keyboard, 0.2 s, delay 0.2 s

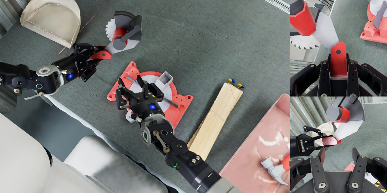R -46 912 328, -41 35 84, 89 35 29, 58. L -148 978 447, 70 39 60, 3 83 -56, 33. Camera 1102, 0 96 29, 100 0 0

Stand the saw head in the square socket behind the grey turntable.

R> a3 r13 s5 i1 e6 j5 z9 L> d3 r10 s4 i7 e2 j1 x33
